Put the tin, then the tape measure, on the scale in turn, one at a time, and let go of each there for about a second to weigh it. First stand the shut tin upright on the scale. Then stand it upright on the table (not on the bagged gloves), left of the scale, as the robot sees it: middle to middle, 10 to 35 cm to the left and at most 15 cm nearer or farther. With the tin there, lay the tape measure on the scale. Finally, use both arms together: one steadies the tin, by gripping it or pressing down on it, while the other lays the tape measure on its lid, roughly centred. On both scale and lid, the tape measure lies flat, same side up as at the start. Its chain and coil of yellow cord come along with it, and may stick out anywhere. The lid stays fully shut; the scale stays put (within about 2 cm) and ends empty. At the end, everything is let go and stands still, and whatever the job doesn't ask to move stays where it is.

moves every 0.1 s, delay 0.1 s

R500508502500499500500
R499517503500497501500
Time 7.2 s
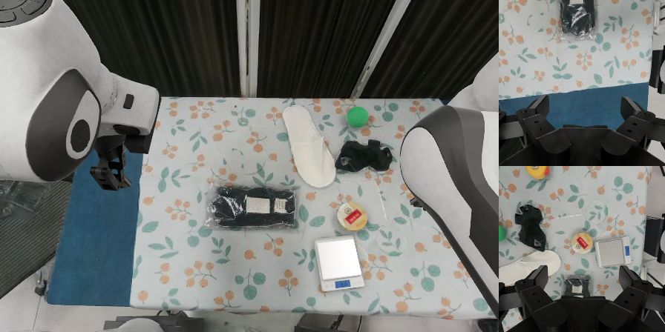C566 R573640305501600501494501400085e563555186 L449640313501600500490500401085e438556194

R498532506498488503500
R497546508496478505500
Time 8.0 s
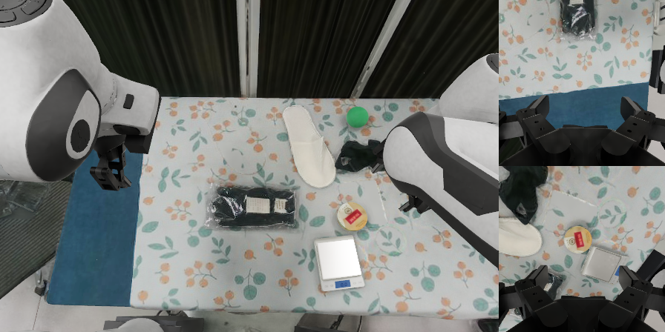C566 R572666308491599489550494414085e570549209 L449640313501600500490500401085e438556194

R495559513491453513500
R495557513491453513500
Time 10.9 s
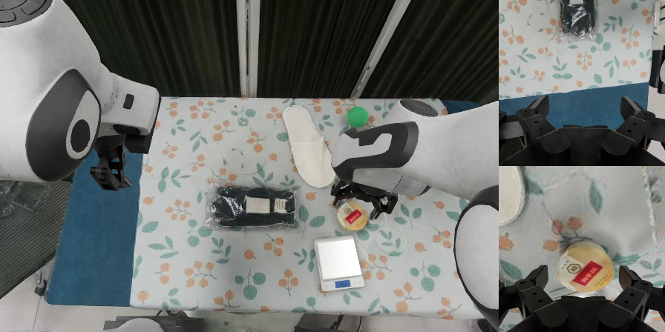C566 R568710309488594468594500467085e564557258 L449640313501600500490500401085e438556194

R500516491
R500511492
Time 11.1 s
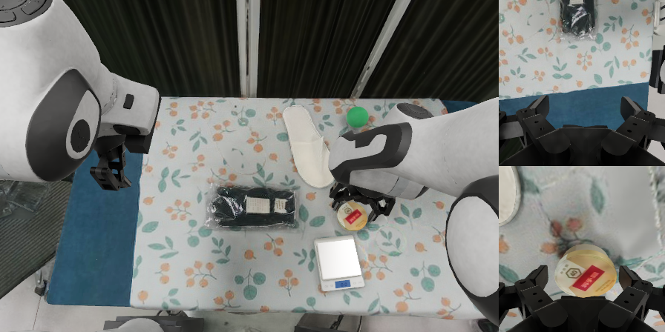C566 R568712308489594468594500467085e563558260 L449640313501600500490500401085e438556194

R501506494
R500502495
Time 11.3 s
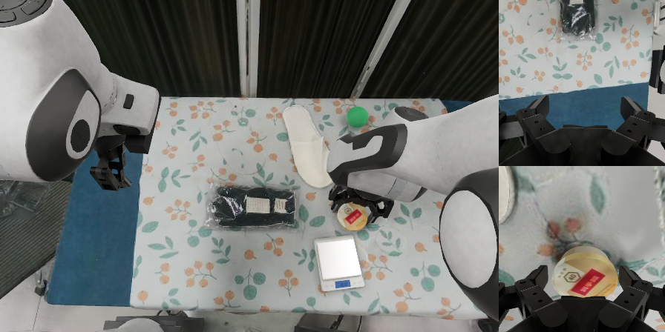C566 R568714308489594468594500467085e563559262 L449640313501600500490500401085e438556194

R500500496
R500499497
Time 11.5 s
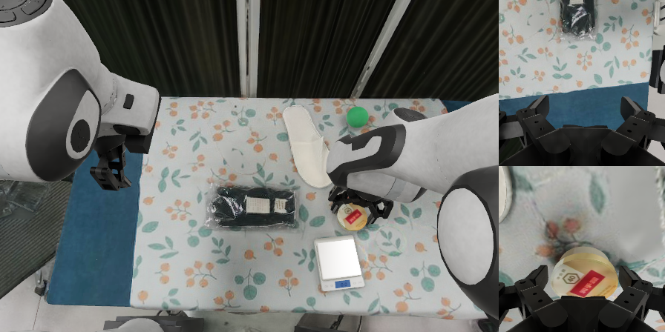C566 R568715308489594468594500467085e563559262 L449640313501600500490500401085e438556194

R500499496
R500499496
R501499497
R501498498
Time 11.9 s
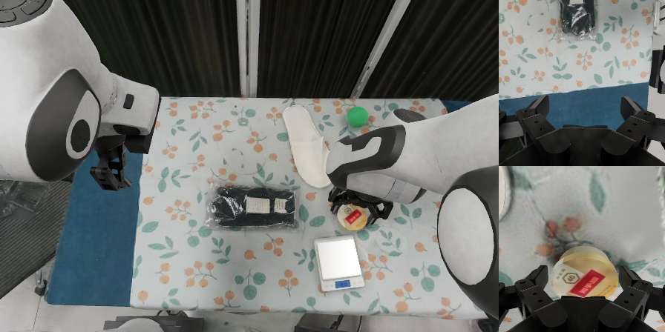C566 R568715307489594468595500467085e563559262 L449640313501600500490500401085e438556194

R500498499
R500497500
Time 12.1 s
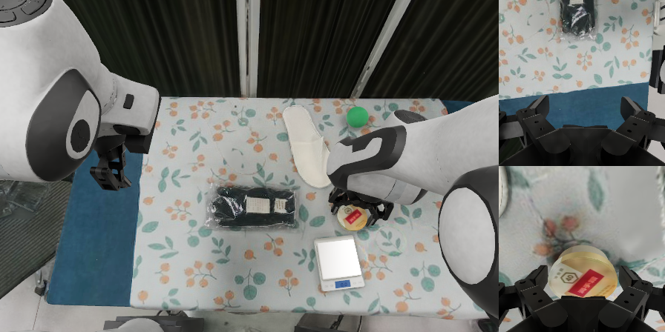C566 R568715307489594468594500467085e563559262 L449640313501600500490500401085e438556194

R499497500
R499497500
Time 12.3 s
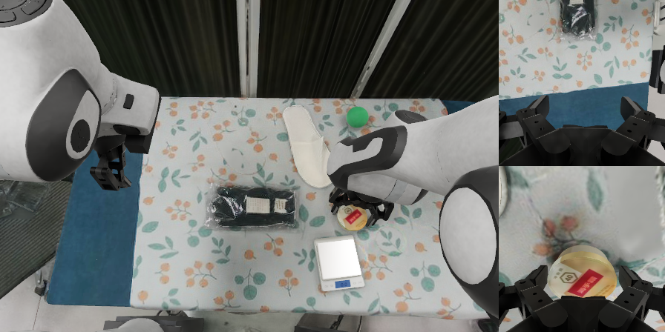C566 R568715307489594468594500467085e563559262 L449640313501600500490500401085e438556194

R499498500
hold
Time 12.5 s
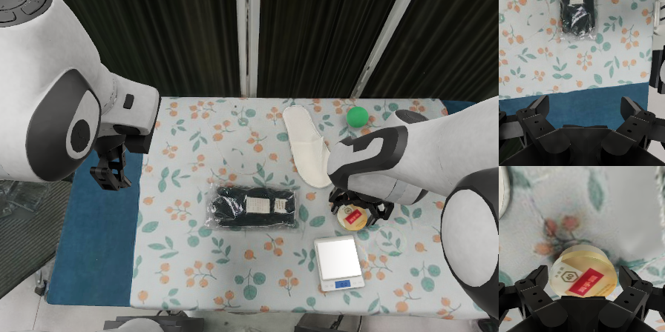C566 R568715307489594468594500467085e563559261 L449640313501600500490500401085e438556194

hold
hold
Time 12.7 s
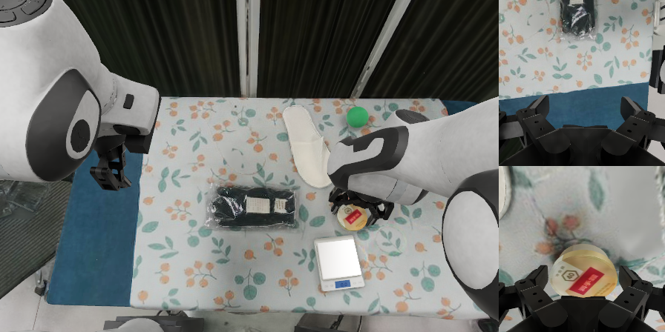C566 R568714307488594468594501467085e563558261 L449640313501600500490500401085e438556194

hold
R500500500499500500460
R500500500499500500460
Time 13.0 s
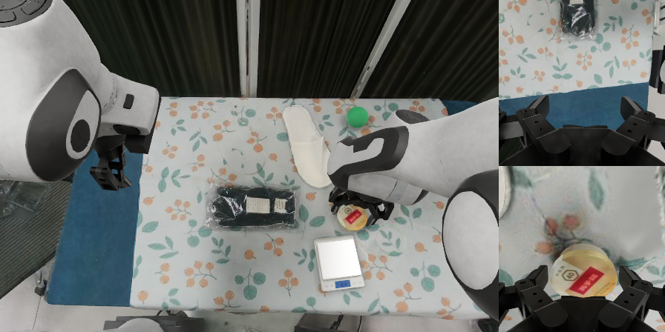C566 R568714307488594468594501467085e563558261 L449640313501600500490500401085e438556194

R500500500499500500460
R500500500499500500460
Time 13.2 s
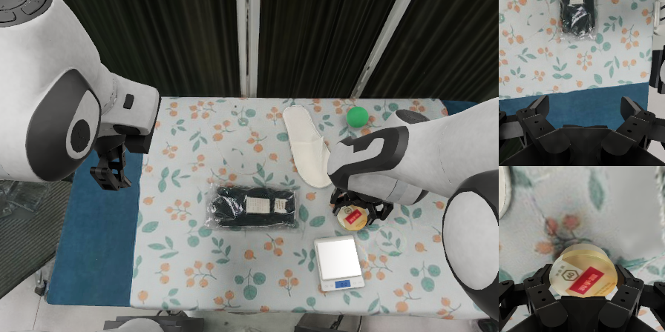C566 R568714307488594468594501467073e563558261 L449640313501600500490500401085e438556194

R500501499499500500460
R500501499499500500460
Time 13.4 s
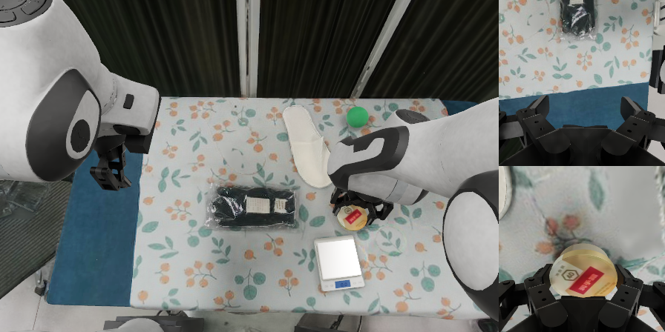C566 R568714307488594468594501467072e563558261 L449640313501600500490500401085e438556194

R500492499
R500483499
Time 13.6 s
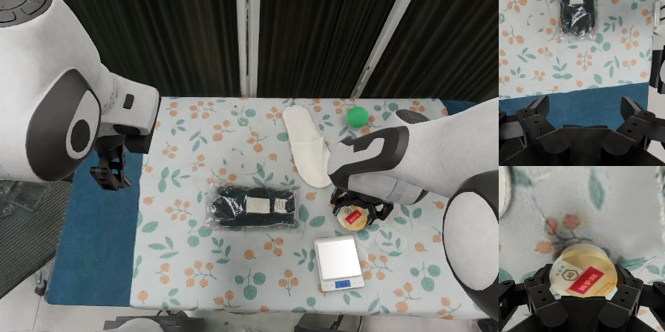C566 R568714307488594468594501467072e563558261 L449640313501600500490500401085e438556194

R497467494
R495452488
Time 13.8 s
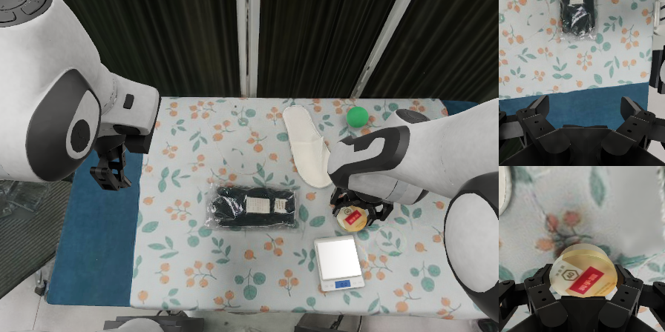C566 R567713306488594467595501467072e564558260 L449640313501600500490500401085e438556194

R490452472
R484456457
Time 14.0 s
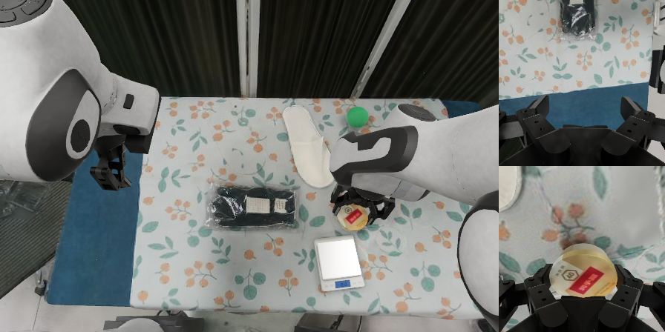C566 R566708305487593466595501468072e564555255 L449640313501600500490500401085e438556194

R478473443
R473487435
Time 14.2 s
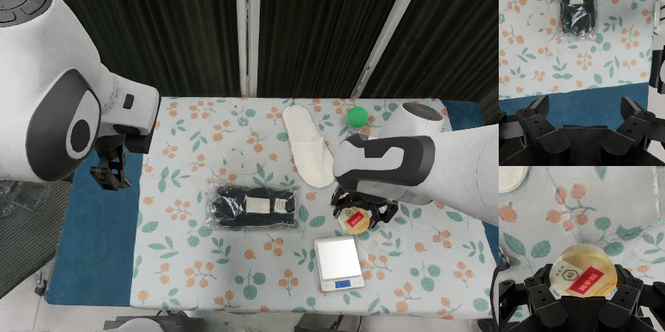C566 R564702300487593466595501467072e566552246 L449640313501600500490500401085e438556194

R476504443
R481516456503500497490
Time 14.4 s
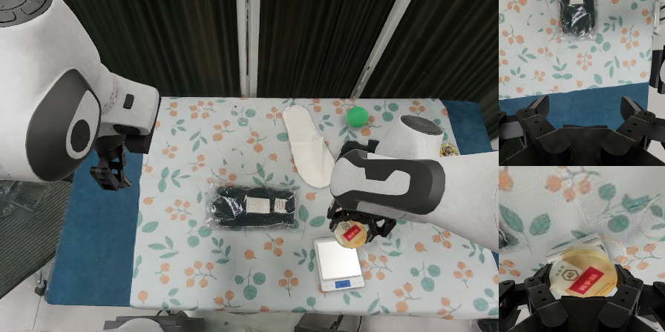C566 R560700291487593465595501468072e566550239 L449640313501600500490500401085e438556194

R489521474503501497490
R493522487503502498490
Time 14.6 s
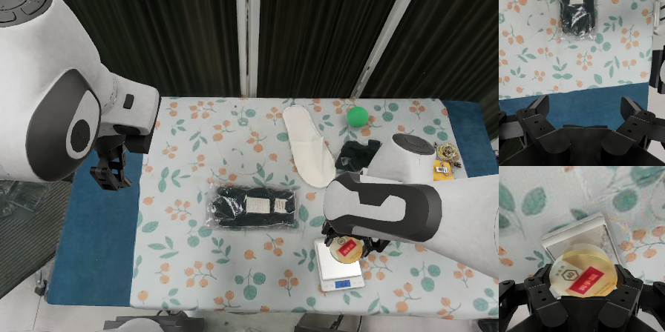C566 R557703284488593465595501469072e566549236 L449640313501600500490500401085e438556194

R497520496502502499490
R499520499
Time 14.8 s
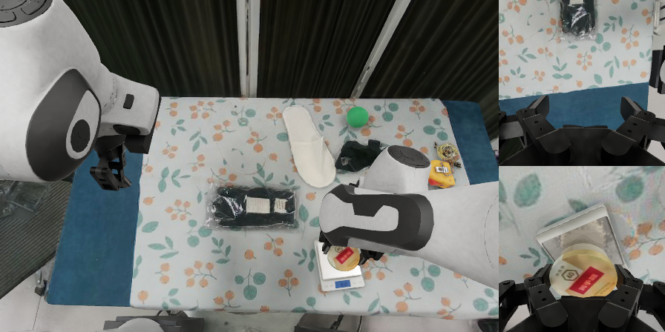C566 R557705281488593466595500468072e566549236 L449640313501600500490500401085e438556194

R499515501
R499511502
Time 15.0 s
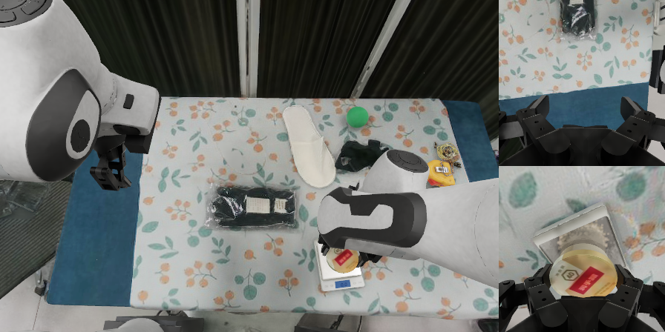C566 R556707280488593466594500467072e565550238 L449640313501600500490500401085e438556194

R498507503
R498504505
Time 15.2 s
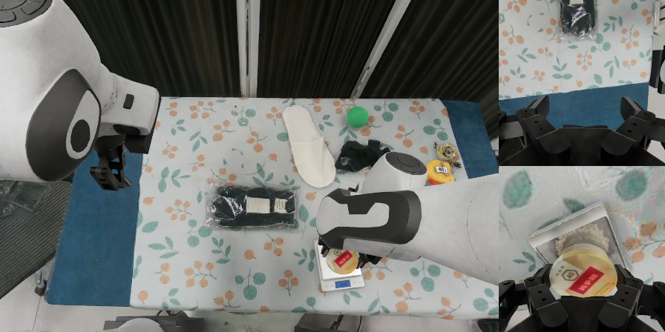C566 R557709280488593466594500467072e565550240 L449640313501600500490500401085e438556194

R498503505
R498503504
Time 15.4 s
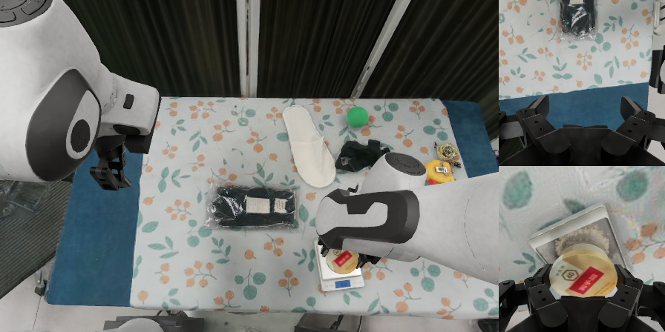C566 R557709280488593466594500467072e564550241 L449640313501600500490500401085e438556194

R499502503
R500502502
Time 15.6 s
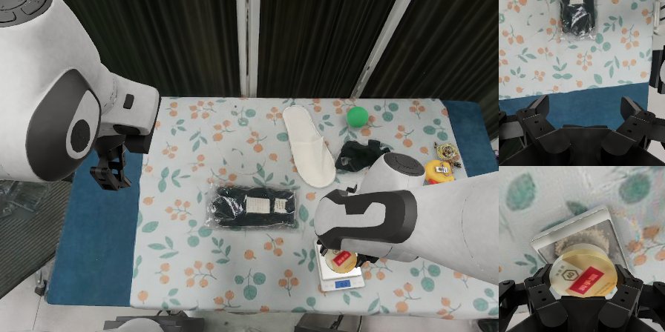C566 R556709281488594467594500467072e564550241 L449640313501600500490500401085e438556194

hold
hold
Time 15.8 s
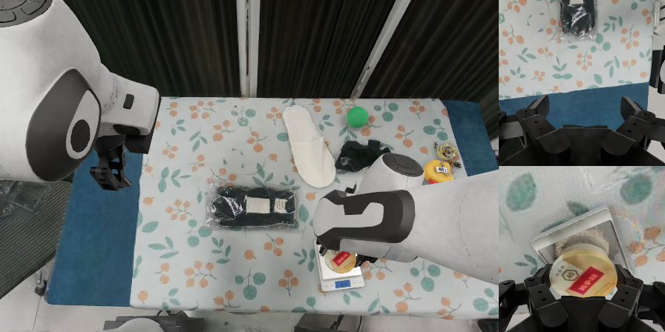C566 R556710281489594468594500467072e564550241 L449640313501600500490500401085e438556194

hold
hold
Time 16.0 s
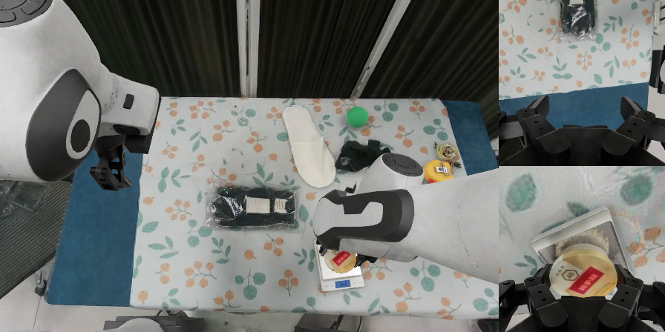C566 R556710281489594467595500467072e564550242 L449640313501600500490500401085e438556194

hold
hold
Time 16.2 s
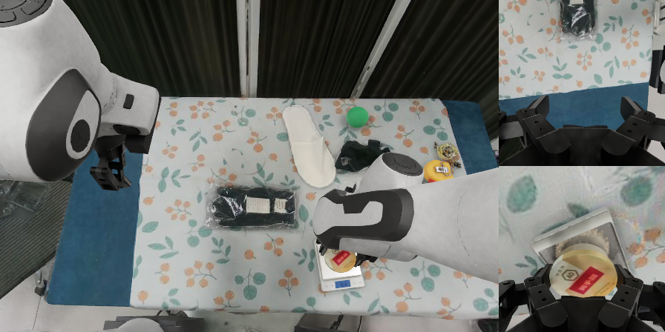C566 R556710281489594468594500467072e564550242 L449640313501600500490500401085e438556194

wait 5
R500499499500500500514
R500499499500500500513
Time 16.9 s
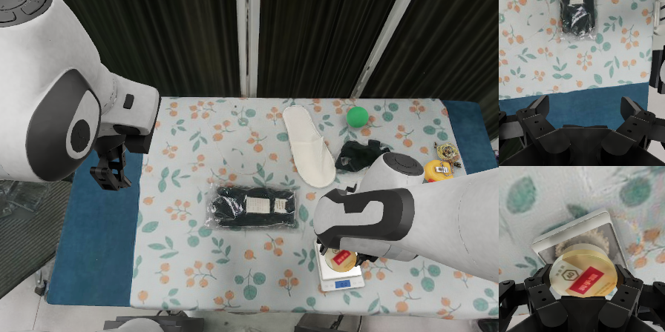C566 R556710281489594468594500467072e564551242 L449640313501600500490500401085e438556194

R500499499500500500513 L506504500
R500499499500500500507 L513507500
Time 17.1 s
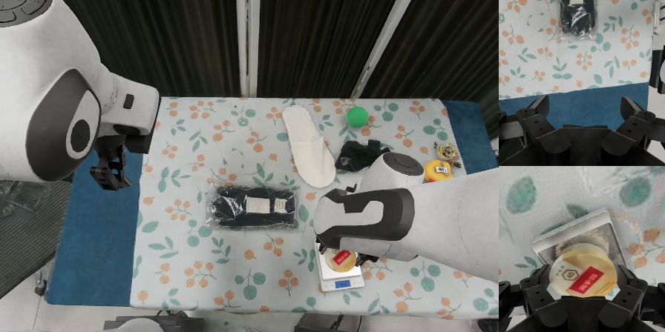C566 R556710281489594468594500467081e564551242 L449640313501600500490500401085e438556194

R502491502 L526515499500500498500
R504482504 L539523499500500497500
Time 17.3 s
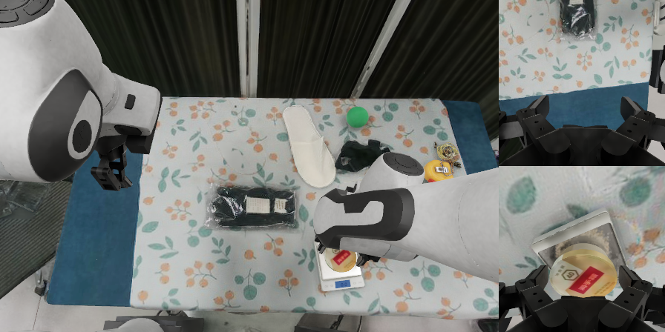C566 R556710281489594468594500467085e564550242 L450640313501600500489500401085e438556194

R504472506 L553533499499499492500
R505465507 L562540499499499489500
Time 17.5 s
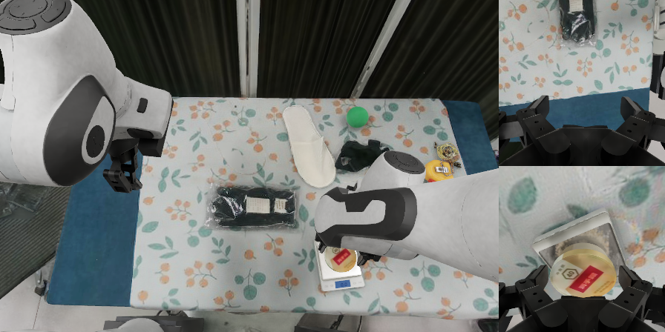C566 R556708282488594467595501468085e564550241 L456642312503600501489501401085e438556195

R511457510 L568545498498498484500
R517452512 L569546497497498480500
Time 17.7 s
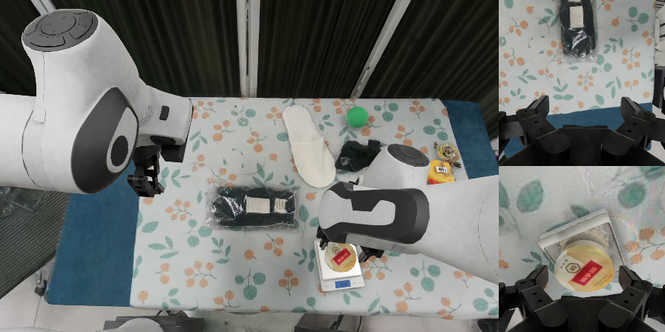C566 R557704283488593467595501468085e566549236 L465647312509600500489501401085e437555197

R536454523501509498500 L569547494497498477500
R552458533501516498500 L568547492497499475500
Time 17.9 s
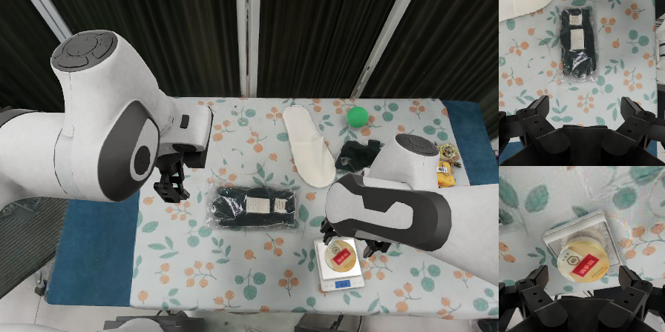C566 R558698285487593467595502468085e568548231 L476653311520598499490501401085e435553201

R567469542501524497500 L566547489497499473500
R576479546499529497500 L564547486497500472500
